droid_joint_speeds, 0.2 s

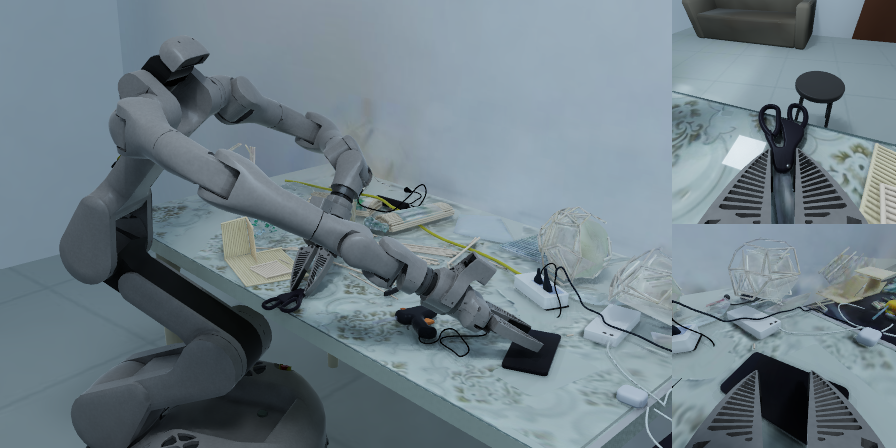R joints 34 -33 -116 -55 101 -3 4, 854 -152 39, 78 36 -51, 42 -91 0, 63. L joints 13 61 54 -130 -31 36 -52, 325 -52 19, -14 -72 -68, -98 19 -1, 29. Camera 970 -1610 792, -32 88 -34, 94 34 0

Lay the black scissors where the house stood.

[0.00, 0.00, 0.00, 0.00, 0.00, 0.00, 0.00, 0.47, -0.01, 0.00, 0.00, 0.01, 0.00, 0.00, -0.01, 0.53]
